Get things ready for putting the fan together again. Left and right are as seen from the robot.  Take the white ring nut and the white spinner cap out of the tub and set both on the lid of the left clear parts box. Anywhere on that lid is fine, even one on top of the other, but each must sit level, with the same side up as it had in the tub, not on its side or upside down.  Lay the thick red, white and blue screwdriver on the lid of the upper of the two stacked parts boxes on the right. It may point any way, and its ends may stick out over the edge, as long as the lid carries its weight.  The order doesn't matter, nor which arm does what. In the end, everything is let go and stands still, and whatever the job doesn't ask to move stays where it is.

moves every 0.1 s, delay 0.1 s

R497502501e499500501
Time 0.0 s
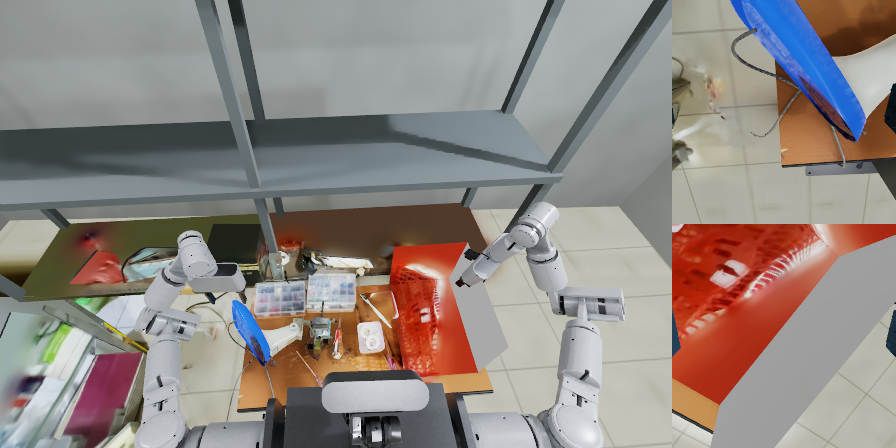C550 R604722379498596528574483565094e648693339 L408737364503600499600497499095e370703333

R489506506e497502501
R476513510502501502500e492503504
R464521511503500502500e489505505
R455527511503500502500e485504506
R446533509503500503500e482504507
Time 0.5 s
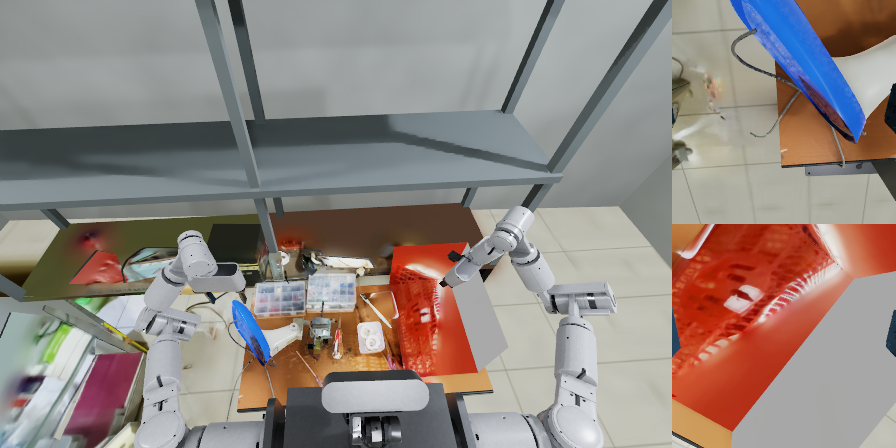C550 R591730382496595530575483564094e643694340 L408737364503600499600497499095e370703333

R440538505502499504500e480505507
R438543498502498505500e479505507
R437546491502498505500e478504507
R439548484501498505500e477502507
R444548478500497506500e478502506
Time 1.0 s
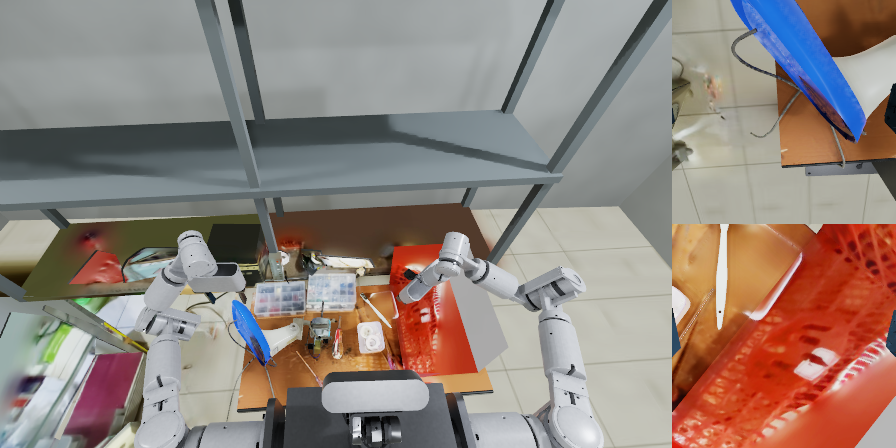C550 R557753379488594533575487565094e631696344 L408737364503600499600497499095e370703333

R451548474499497506500e480502505
R459545471498497505500e480500504
R467540471497497505500e482499503
R474535472497498504500e484500503
R481528476498498503500e487500502
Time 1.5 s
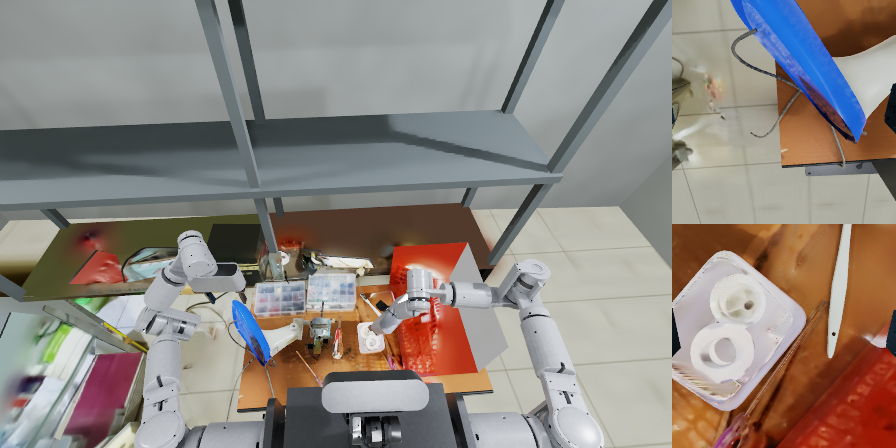C550 R534778363478593528572496569094e620696346 L408737364503600499600497499095e370703333

R488520483498498503500e492499501
R493510491e496499501
R498503499e499501500
R498499502
R499498502
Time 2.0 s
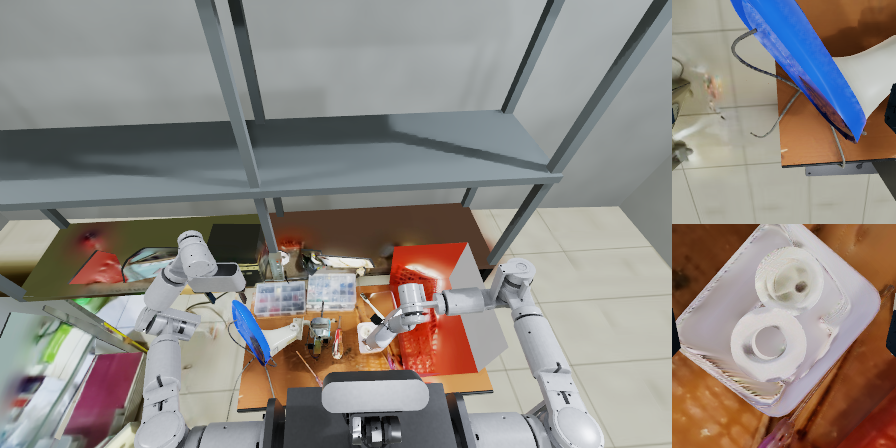C550 R530786356475594525571500570094e616696347 L408737364503600499600497499095e370703333

R499499502
R499499502
R500498502
R500498503
R499499503
R499499502
R499499502
R499499502
R500498502
R500498503
R499499503
R499499502
R499503500500501501490
R498508498501501501490
R498516496501500502474
R497522494501500502477
R498519496501500501486
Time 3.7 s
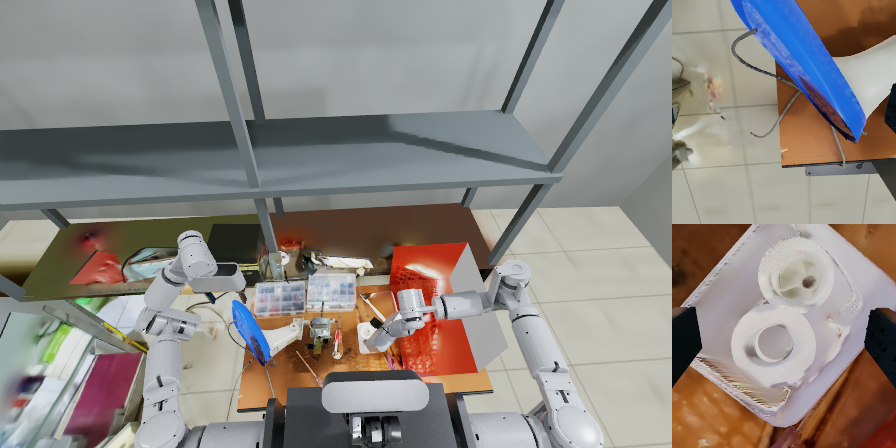C550 R530791355474593527572500570068e615699347 L408737364503600499600497499095e370703333

R498515498
R499514501
R500514502
R500512502
R499510502
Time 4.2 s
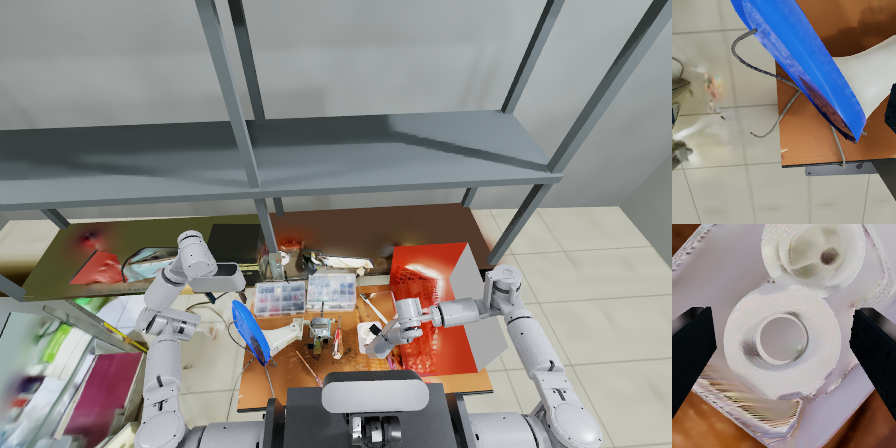C550 R530800353474593527571499570061e614705346 L408737364503600499600497499095e370703333

R499505502
R499501502
R500499502
R500499502
R499499503
R499499503
R500499502
R500499502
R499499502
R499499502
R500499502
R500499502
R499499503
R499499503500501501494
R500499502500501501494
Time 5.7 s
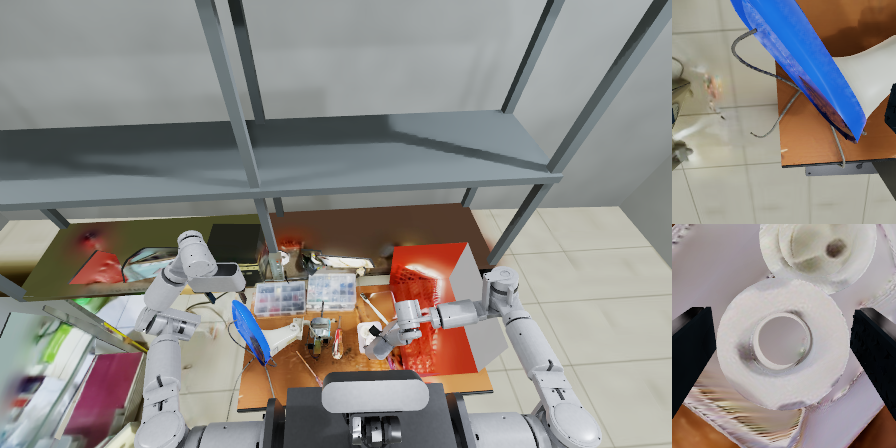C550 R529802353474593527571500570059e614707346 L408737364503600499600497499095e370703333

R500499502500500501489
R499499502500500501489
R499499502500501501489
R500499503501501500489
R500499502501500500494
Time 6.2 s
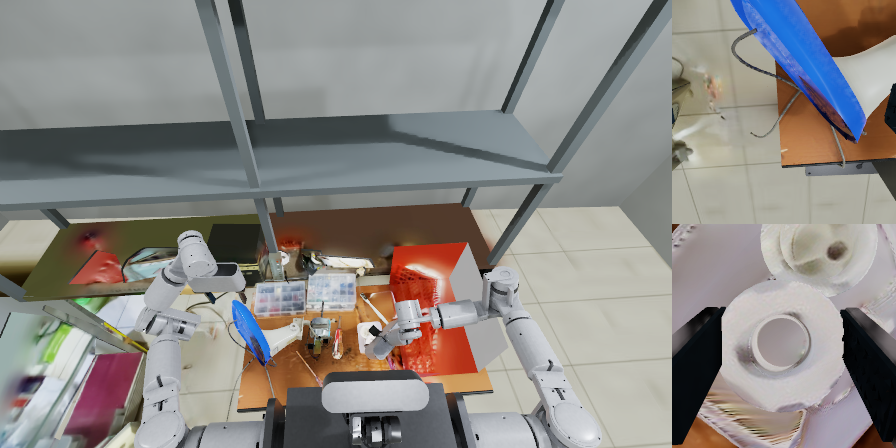C550 R529802353473592527571500570048e614707346 L408737364503600499600497499095e370703333

R500499502500500501494
R499499502500501501494
R499499503500501501504
R500499503
R500499502
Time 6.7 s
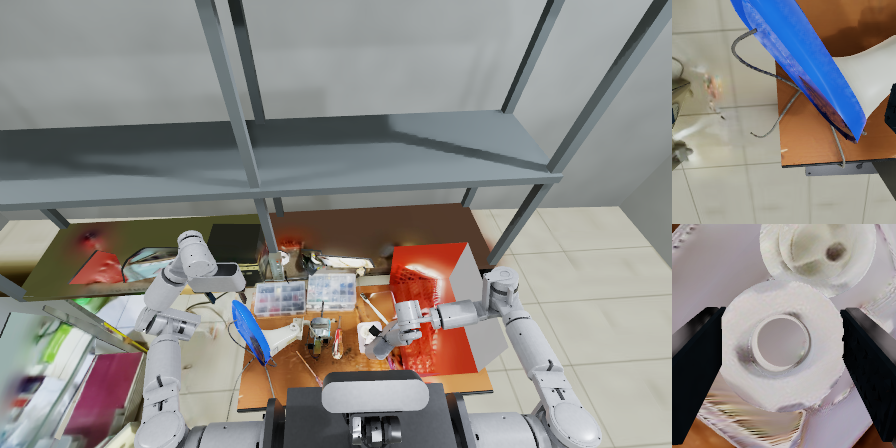C550 R529802353473592528571500570048e614707346 L408737364503600499600497499095e370703333

R500499502
R499499502
R499499502
R500499503
R500499502
R500499502
R499499503
R499499502
R500499502
R500493503
R499487502
R499475502
R500464503
R496463513
R491467521
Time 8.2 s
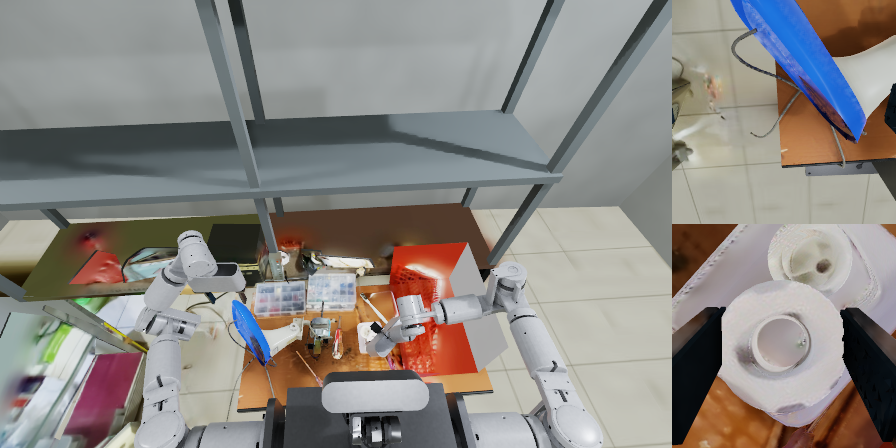C550 R530794352474593527571500570048e615701347 L408737364503600499600497499095e370703333

R483482536
R478495550
R476499553500500500500
R475500552
R475501552
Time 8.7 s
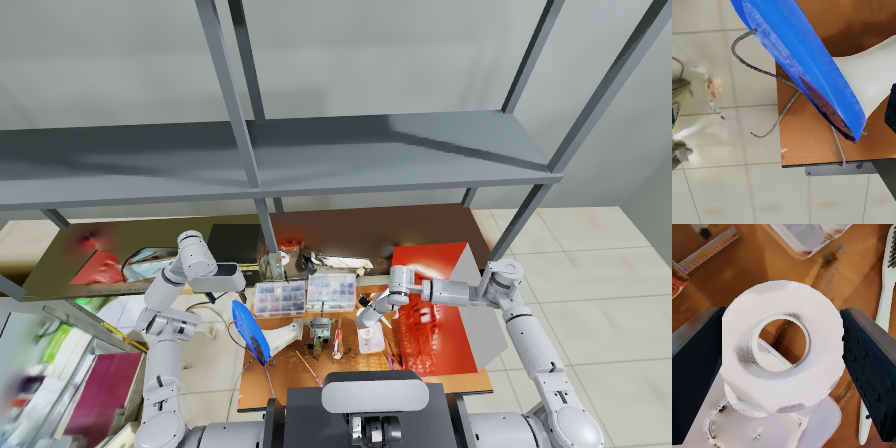C550 R519785376475593528570498571048e606698347 L408737364503600499600497499095e370703333

R475501551
R478500545
R482501540
R487501526
R493500515
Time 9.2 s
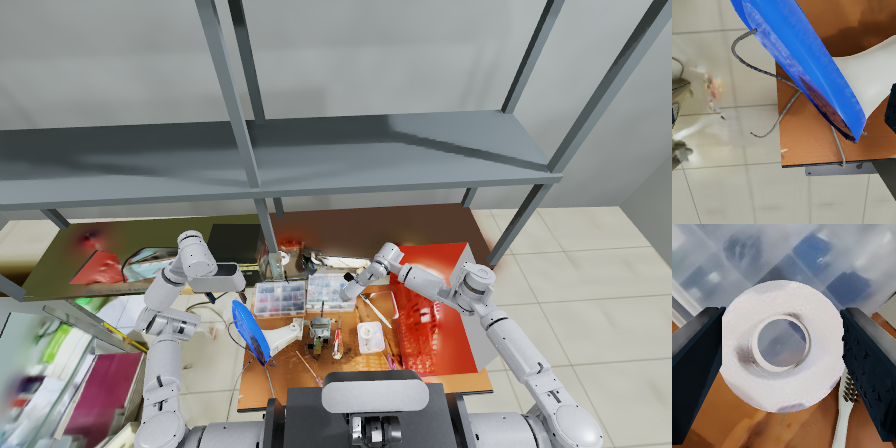C550 R508786399475593528570498571048e588701344 L408737364503600499600497499095e370703333

R497500508
R500500503
R501500502
R502500502
R502500502
R502500502
R501500502
R502500502
R501500501
R502501502
R502501502
R502500502
R502500502
R502504502
R501507502
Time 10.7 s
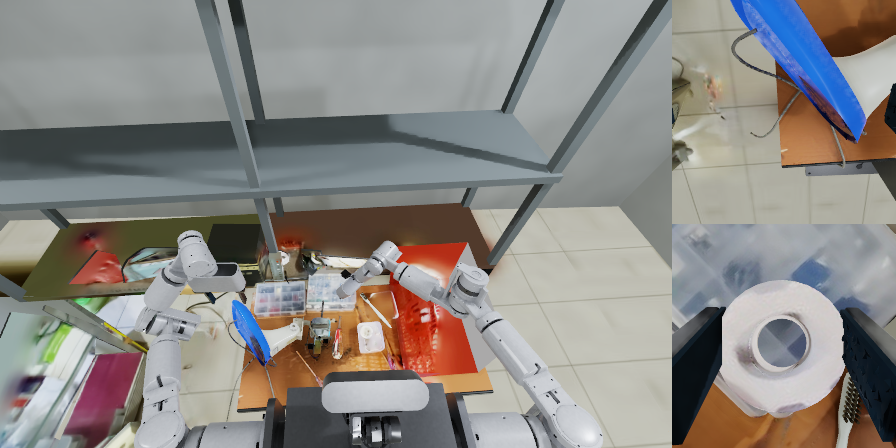C550 R505786402474593528570498571048e583701342 L408737364503600499600497499095e370703333

R501510502
R502513502
R502512502
R502509502
R502505502
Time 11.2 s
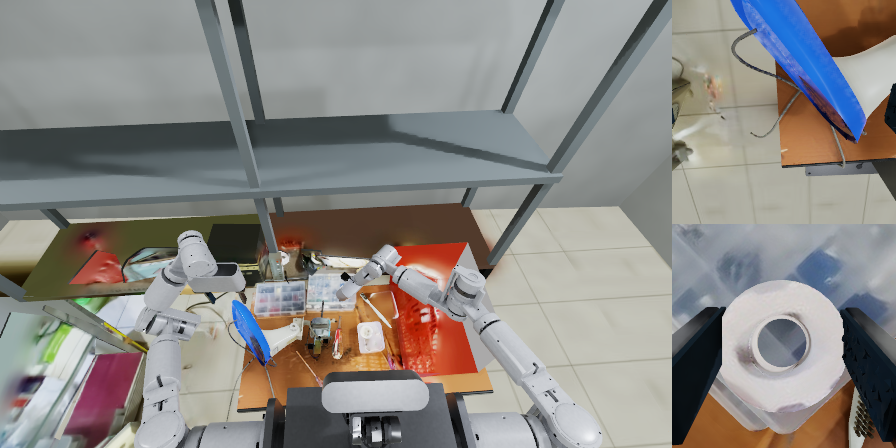C550 R505791402473592527570499571048e582704342 L408737364503600499600497499095e370703333

R502502502
R502500502
R501500502
R501500502
R502500501
R502501502
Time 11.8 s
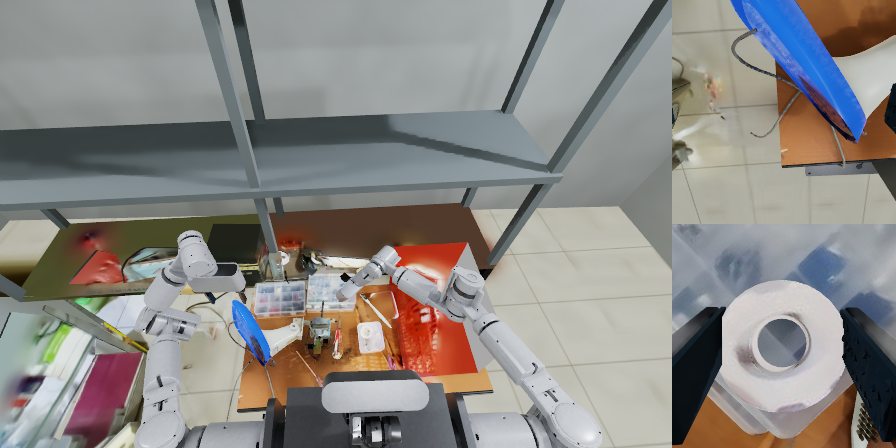C550 R505792402473592527570499571048e581705341 L408737364503600499600497499095e370703333

R502501502
R502500502
R502500502
R502500502
R502500502
R502501502
R502501502500500501517
R502500501500500501517
R502500501500500500509
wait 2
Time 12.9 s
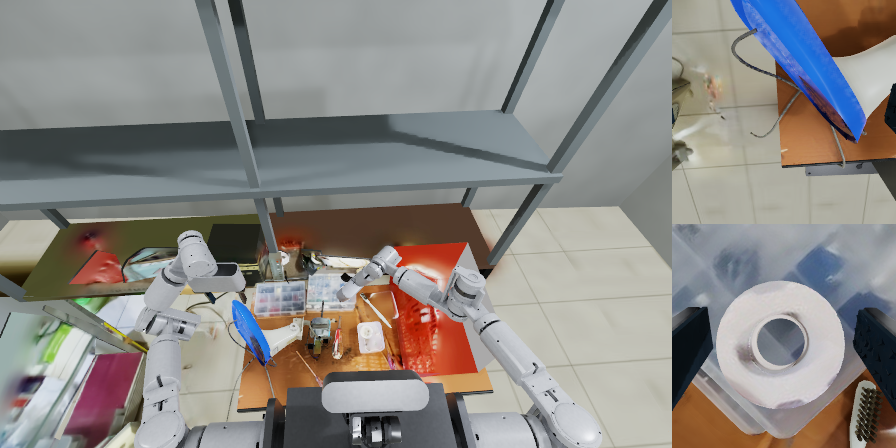C550 R505792402473592528570499571064e583705342 L408737364503600499600497499095e370703333

hold
R501494502
R500487501
R505478492
R509470483
R519483467
R526499452
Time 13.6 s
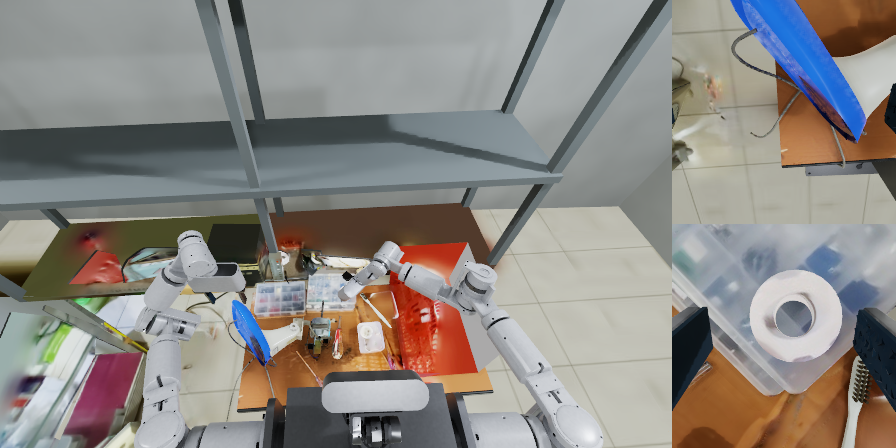C550 R507782395472592527570500571064e590700345 L408737364503600499600497499095e370703333

R529505448
R529506449500501500500
R524509454500502500494e527503500
R522512461500503500494e519507499
R514509474500503500494
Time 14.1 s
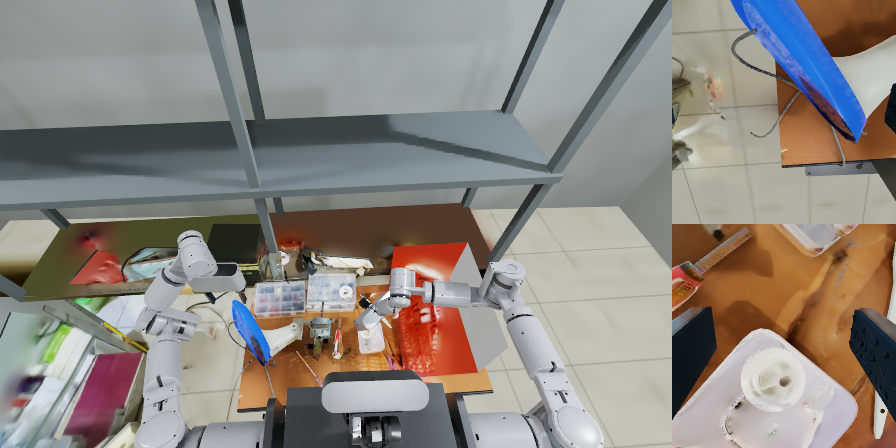C550 R521785369473592528572501569060e609698347 L408737364503600499600497499095e370703333

R508505485
R504503494
hold
hold
hold
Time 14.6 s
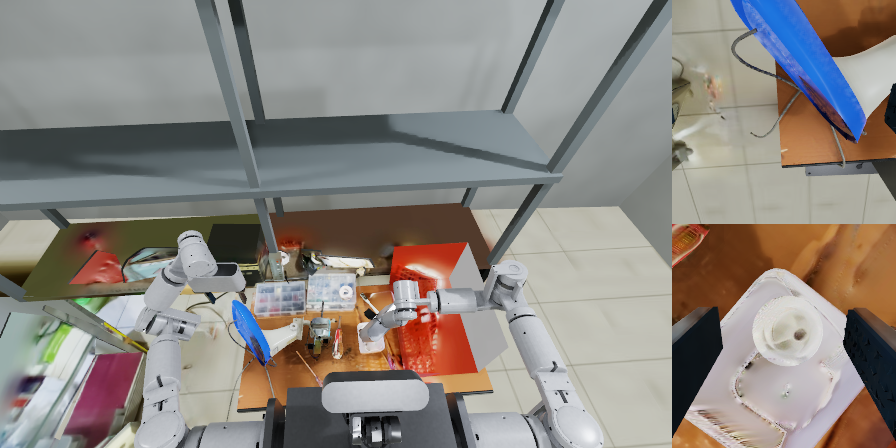C550 R525788362473592528573500568055e612700347 L408737364503600499600497499095e370703333

R502506498500502500500
R504513496500503500500
R505521496500504500500
R506526496500505500500
R502523499
R498518502
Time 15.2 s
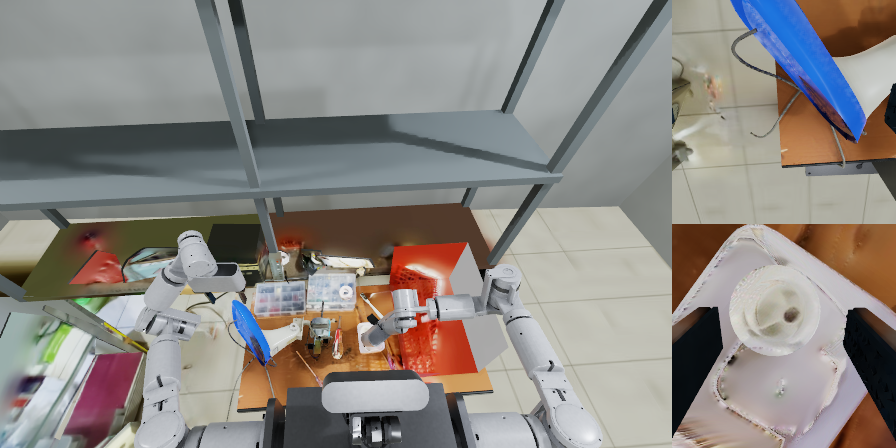C550 R528797361476592530578500562055e612705346 L408737364503600499600497499095e370703333

R497515503
R497513504
R498507502
hold
hold
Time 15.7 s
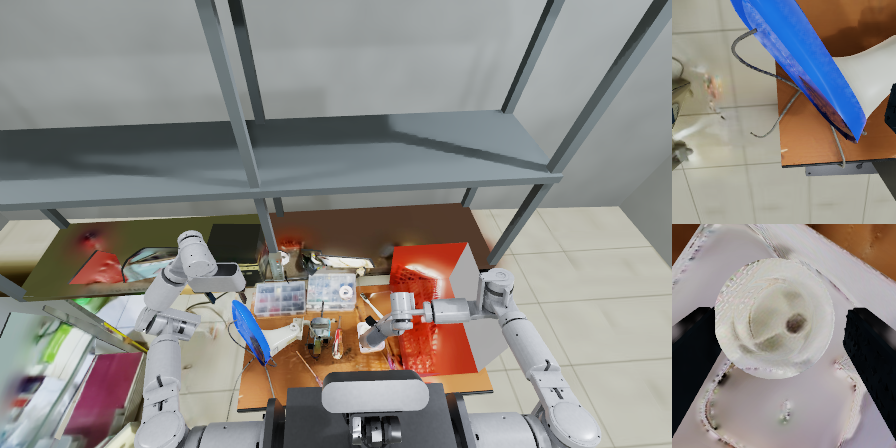C550 R526803363476592530578500562055e611709345 L408737364503600499600497499095e370703333

hold
R500499500500500500494
R500500500500500500494
R500500500500500500489
R500500500500501500489
R500500500500500500489
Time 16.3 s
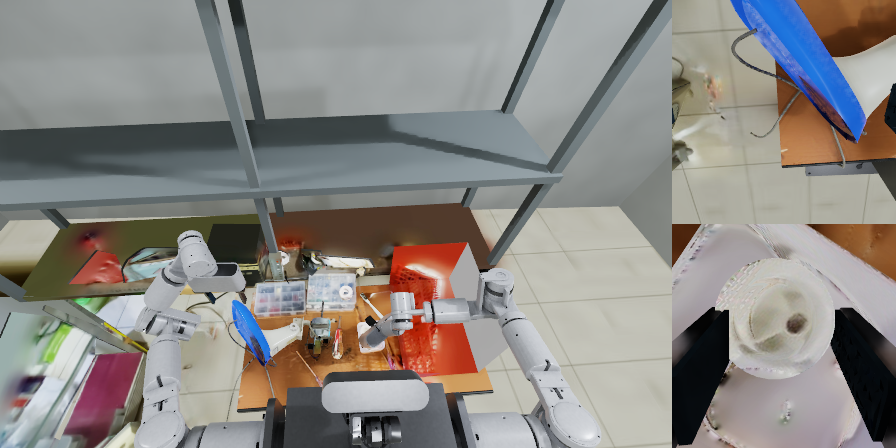C550 R526803363476592530578500562041e611709345 L408737364503600499600497499095e370703333

R500500500500500500489
R500500500500500500489
R500499500500500500489
R500500500500500500489
R500500500500500500494
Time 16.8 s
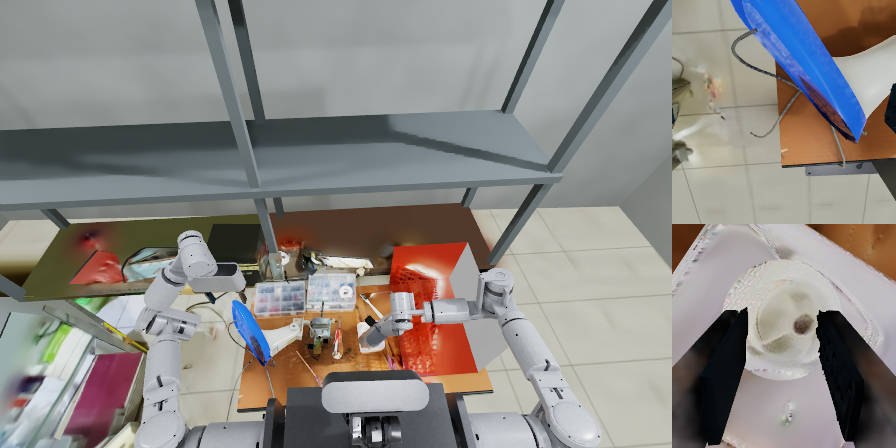C550 R526803363476592530578500562030e611709345 L408737364503600499600497499095e370703333

R500500500500500500494
R500500500500500500494
R500500500500500500504
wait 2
R500493501
R500486500
R500472500
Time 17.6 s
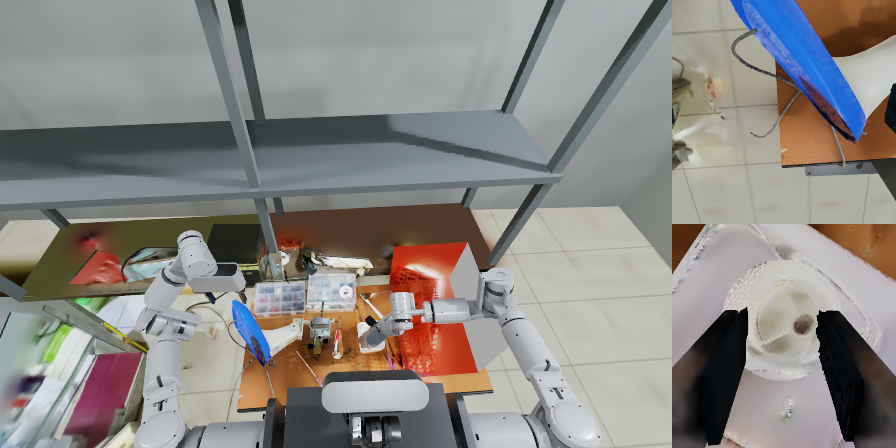C550 R526802362476592530578500562030e611708346 L408737364503600499600497499095e370703333

R500460500
R498455505
R496455510
R486474529500497500500
R476493548500495500500
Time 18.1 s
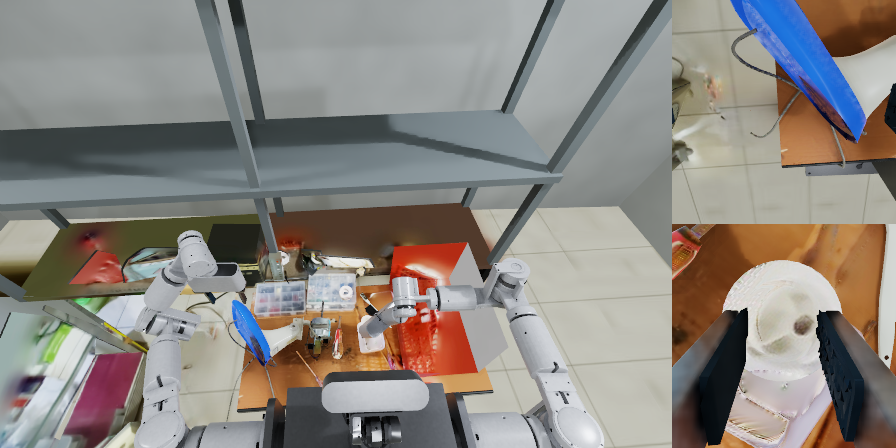C550 R526783364476593530578500563030e611696347 L408737364503600499600497499095e370703333

R473501553500496501500
R472503551500496501500
R475503546499497500500
R477503540499497500500
R483502526
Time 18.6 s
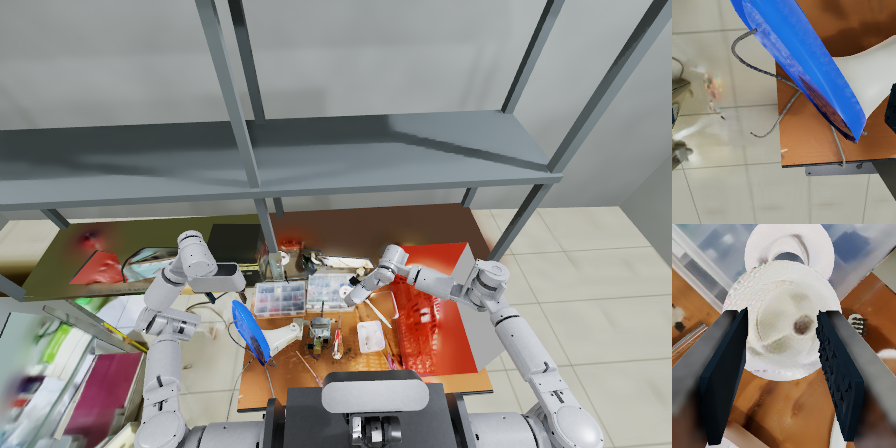C550 R511782394475593528571498570029e596699346 L408737364503600499600497499095e370703333

R490501515
R495500507
hold
hold
hold
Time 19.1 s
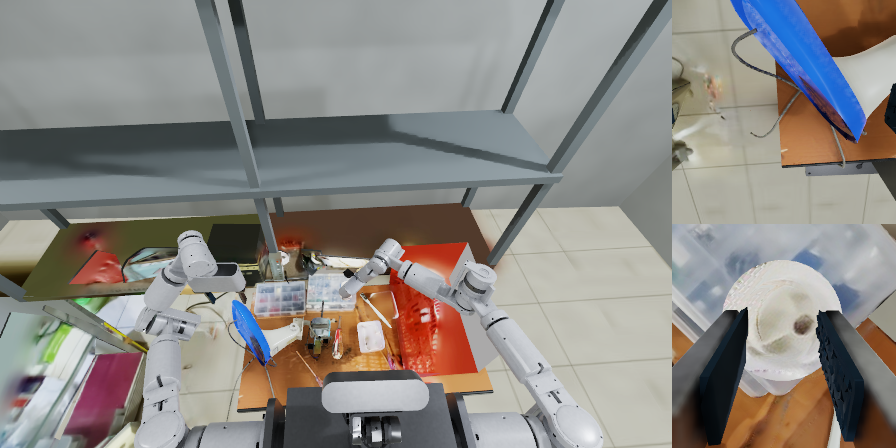C550 R507782400474593528571499571029e587700344 L408737364503600499600497499095e370703333

hold
R500505500
R500509500
R500510500
R500511500
R500506500
hold
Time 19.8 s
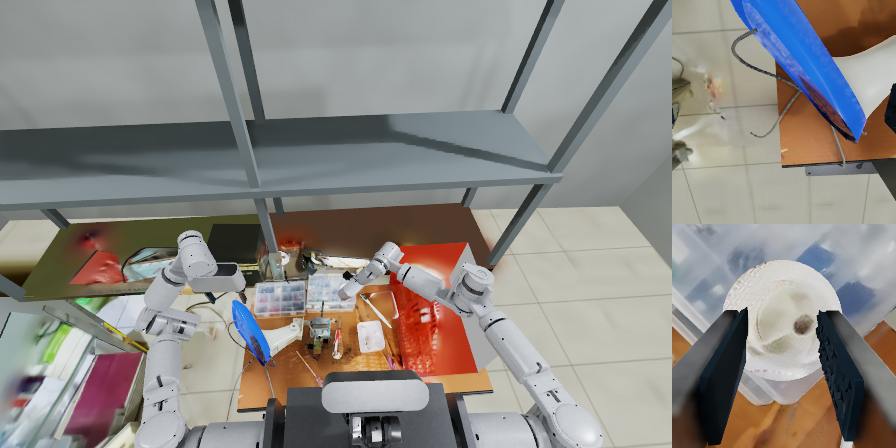C550 R506786400473592527571500571029e586702344 L408737364503600499600497499095e370703333

hold
hold
R500500500500499500528 L506500502501501500500
R500501500500499500528 L513501505502502500500
R500500500500500500518 L528502510503505499500e507490506
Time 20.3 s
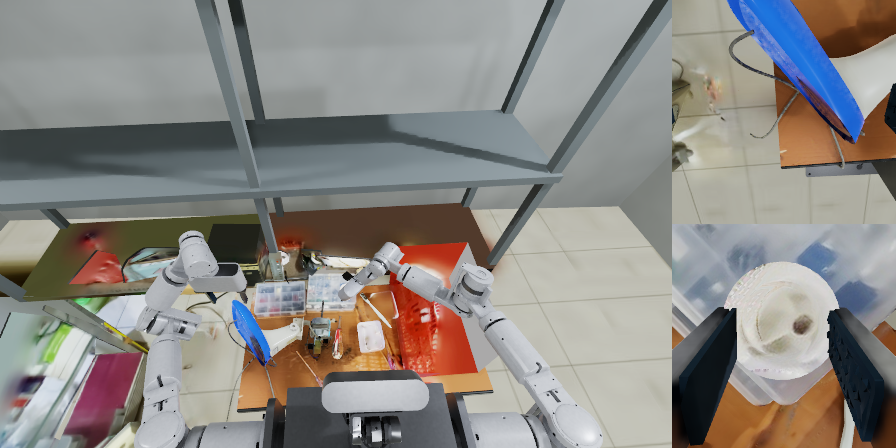C550 R506786400473592527570500571038e586703343 L409737364503600500600497498095e370704334

R500500500500500500505 L540503513504507498500e513489509
R501494499 L545503515505507499500
R502488498 L549503517506508499500
R503478492500501501500 L551504518506509498500
R504468487 L550505517506508498500
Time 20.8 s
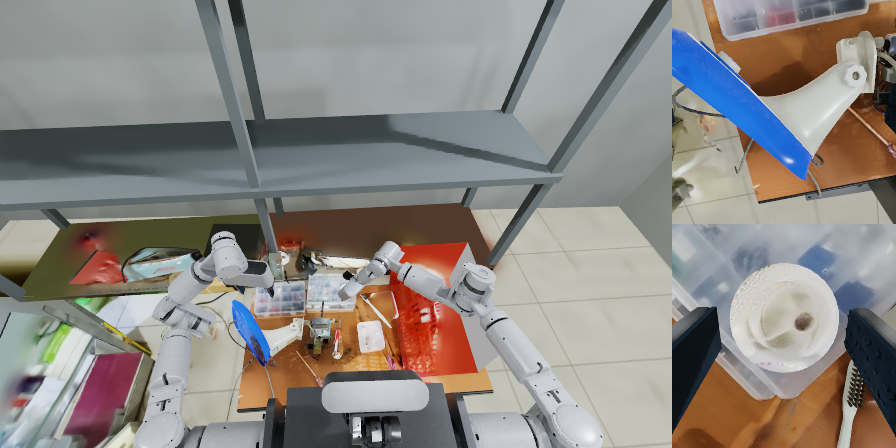C550 R507783398473592527570500571056e588701344 L432739373506599509599496484095e383701340

R499483472498512502500 L550508516506508498500
R494502457495524505500 L549511517506509498500
R490511450495524506500e501511499 L550515517506509498500e540518504
R489513449495524505500e494514498 L551520517506508499500e543524501
R489513448494525505500 L551526516506508499493
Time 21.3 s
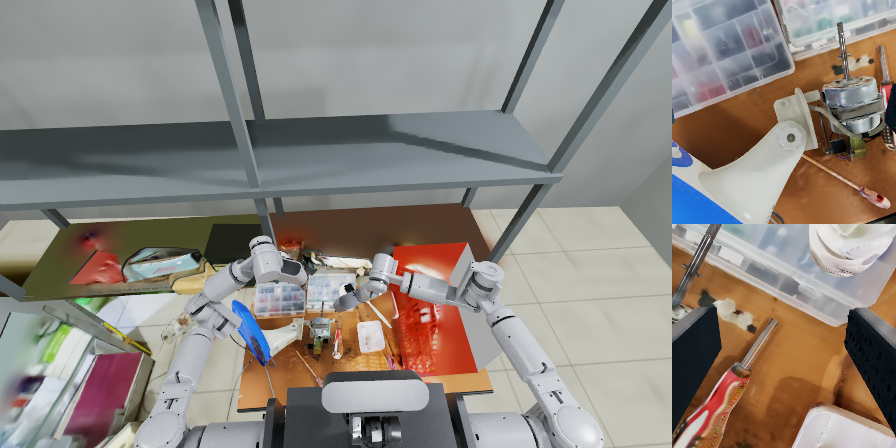C550 R505779378475592529590511542056e592699345 L459745383511597520594496468095e401706344

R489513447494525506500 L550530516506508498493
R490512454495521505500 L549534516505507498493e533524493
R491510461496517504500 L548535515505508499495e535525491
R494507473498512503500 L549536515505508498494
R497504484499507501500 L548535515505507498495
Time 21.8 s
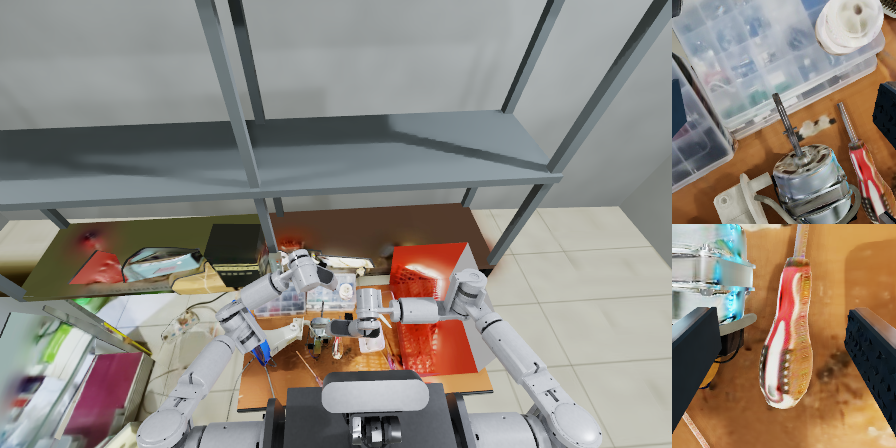C550 R500785354478593530597523500056e585705342 L486762393517595528588498453082e420717342

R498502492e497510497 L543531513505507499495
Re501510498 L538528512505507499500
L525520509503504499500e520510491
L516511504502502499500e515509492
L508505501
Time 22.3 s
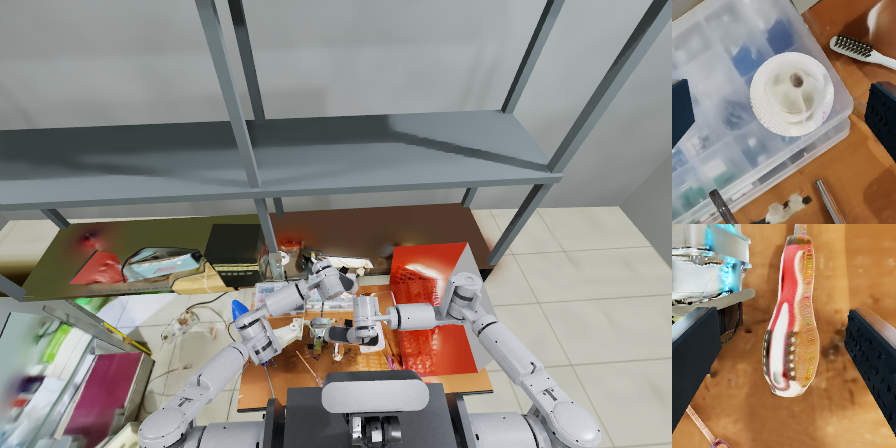C550 R500787351479593530597523496056e583709341 L504777400522592533583501444076e432722338

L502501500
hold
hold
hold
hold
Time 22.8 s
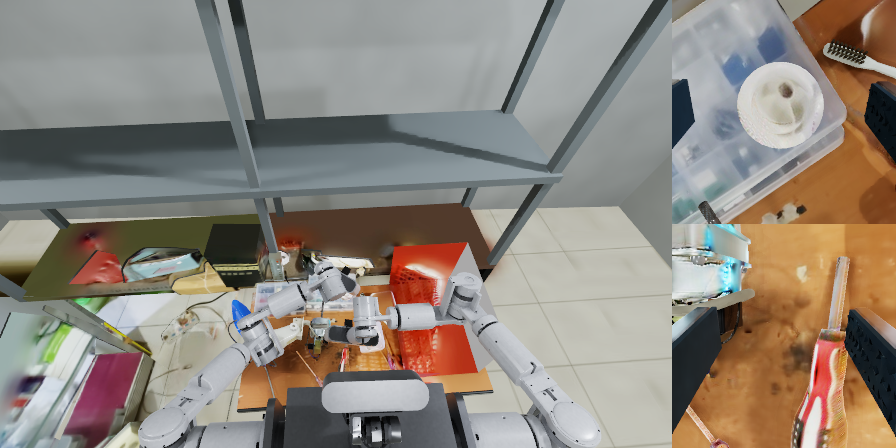C550 R500787351479593530597523496056e582709341 L506778400523591533582500443076e433723337

hold
R501503496500500499496 L501507501
R502505491500501498500 L502514502
R505511481500503497500 L501519502
R507516472500503495500 L501521502
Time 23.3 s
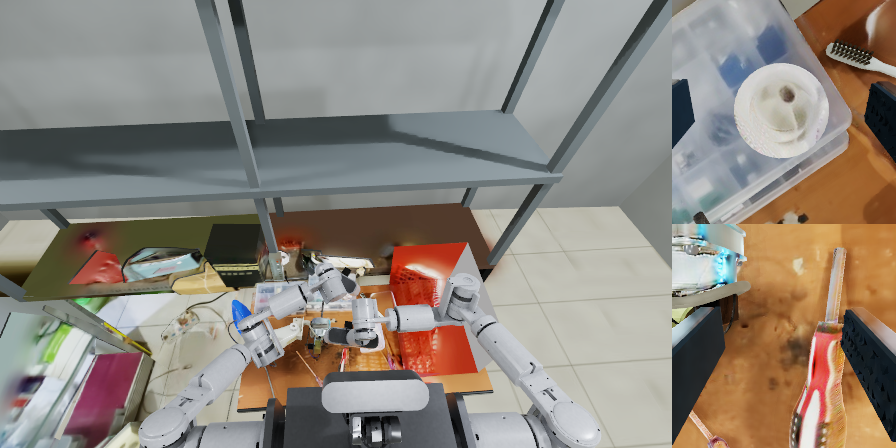C550 R501788348482593530597521493053e581710340 L506781401523591534582500443076e434724337

R505516477500502495500 L501521500
R503515483500502497500e490519490 L500521499e505513492
R502515491e496521492 L500518500e505512492
R500516496 L500515499
R500516498 L500508500
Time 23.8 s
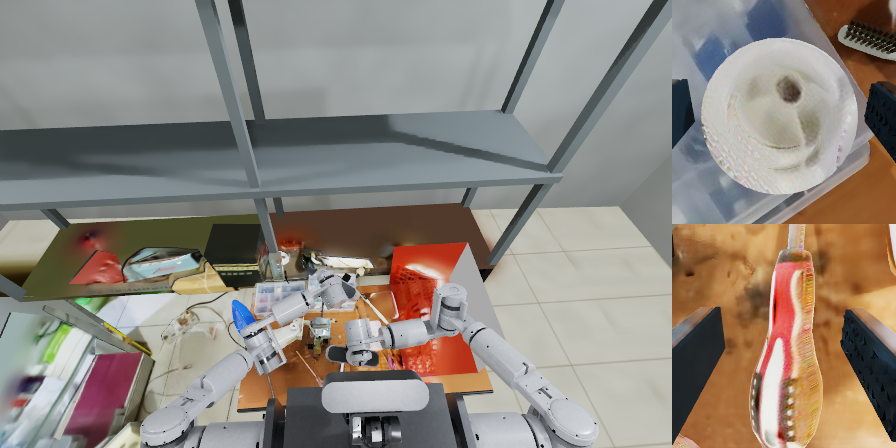C550 R503797339489594531598515490053e577718336 L506792401523591534582501443076e435730334

R500516499
R500514500
R500512500e501516493
R500506500e501513494
hold
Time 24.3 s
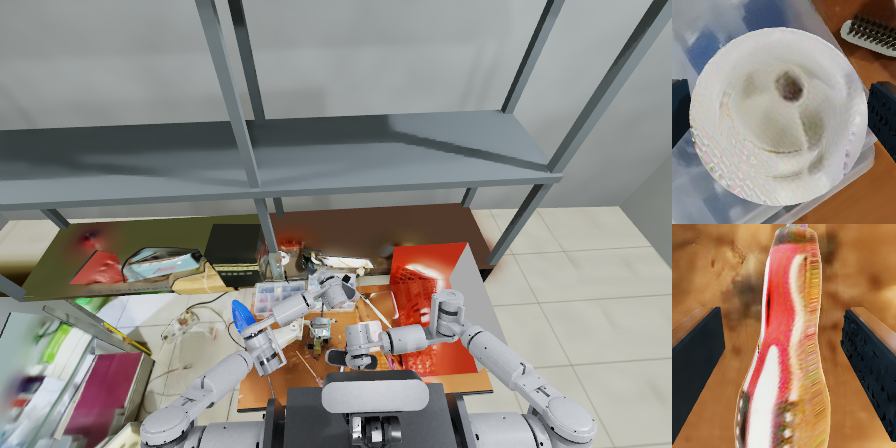C550 R503804338488594531598515491053e577723334 L506794401523592533582500443076e435730333

hold
hold
R500500500500500500494 L500500500500500500494
R499500500500500500494 L500500500500500500494
R500500500500500500489 L500500500500500500489
R500500500500500500489 L500500500500500500489
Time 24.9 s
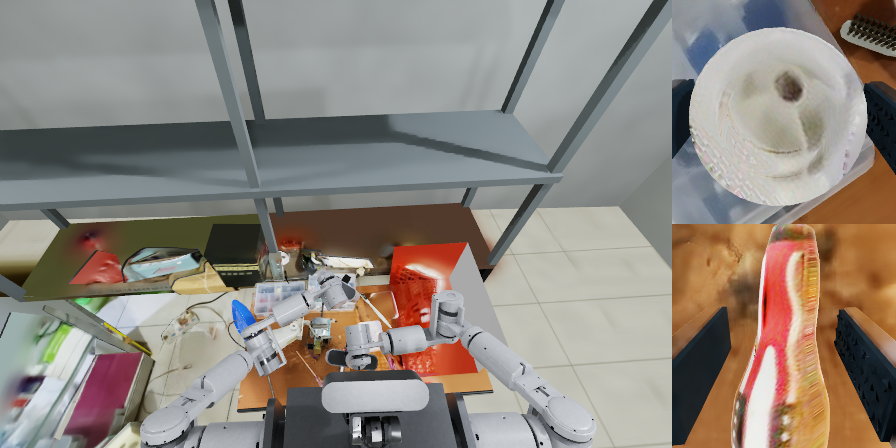C550 R503805339488594531598515490044e577724334 L506794401523592533582500443068e435730333

R500500500500500500489 L500500500500500500489
R500500500500500500489 L500500500500500500489
R500500500500500500489 L500500499500500500489
R500500500500500500489 L500500500500500500489
R500500500500500500494 L499500500500500500489
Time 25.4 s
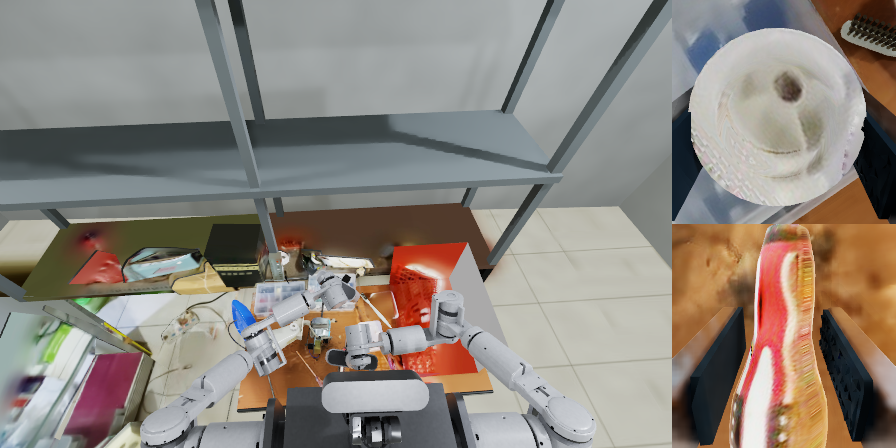C550 R503805339488594531598515490033e577724334 L506794401522592533582501443048e435730333

R500500500500500500494 L500500500500500500489
R500500500500500500494 L500500500500500500494
R500500500500500500504 L500500500500500500494
L499501500499500500494
L500500500500500500504
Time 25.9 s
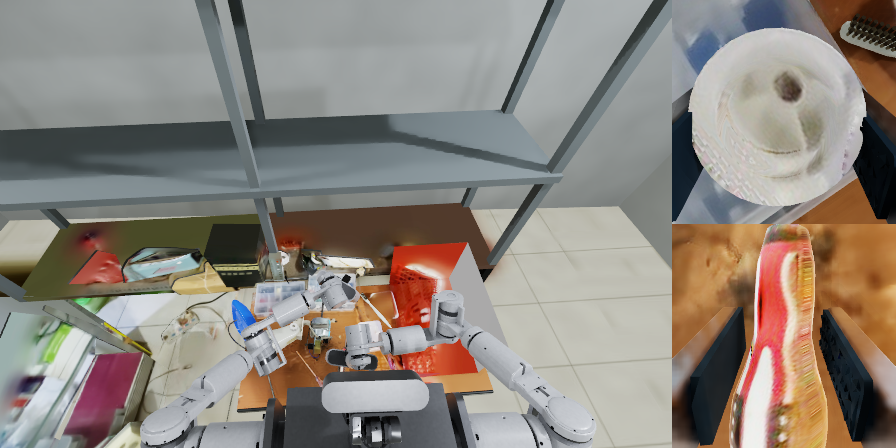C550 R503805339488594531598515490033e577724334 L506794401523592533582500443047e435730333

hold
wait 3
R500494500 L500493500
R500488501 L500485500
R501478502 L492480500
R502471502 L484478501500498500500
